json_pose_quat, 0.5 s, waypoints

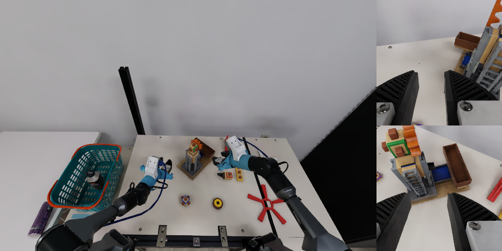R 318 -126 236, 59 45 -67, 54 -84 -8, 47. L 343 137 147, 88 -32 -36, -31 -95 7, 30. Camera -87 36 853, 70 -2 -71, 1 -100 3
{"right": {"position": [0.318, -0.126, 0.236], "rotation": [0.151, -0.882, -0.244, -0.375], "gripper": 0.047}, "left": {"position": [0.343, 0.137, 0.147], "rotation": [0.118, 0.818, -0.111, 0.552], "gripper": 0.030}}

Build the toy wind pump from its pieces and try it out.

{"right": {"position": [0.318, -0.127, 0.236], "gripper": 0.048}, "left": {"position": [0.300, 0.179, 0.066], "rotation": [0.076, 0.851, -0.113, 0.507], "gripper": 0.029}}
